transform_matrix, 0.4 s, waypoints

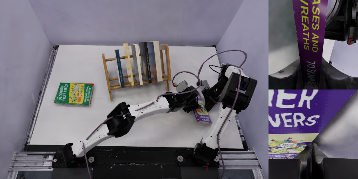R 268 -408 12, -31 46 -83, 45 -70 -55, 0. L 257 -331 68, 38 -65 -65, 11 -67 73, 19. Camera -157 14 953, 51 -1 -86, -1 -100 0
right matrix: 0.836 0.453 -0.310 0.268 0.549 -0.699 0.458 -0.408 -0.009 -0.553 -0.833 0.012; gripper: 0.000
left matrix: 0.917 0.109 0.384 0.257 0.353 -0.670 -0.653 -0.331 0.186 0.735 -0.653 0.068; gripper: 0.019

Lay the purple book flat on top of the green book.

right matrix: 0.832 0.472 -0.292 0.272 0.555 -0.706 0.441 -0.413 0.002 -0.528 -0.849 0.009
left matrix: 0.915 0.103 0.389 0.256 0.357 -0.655 -0.666 -0.323 0.186 0.749 -0.636 0.102; gripper: 0.000
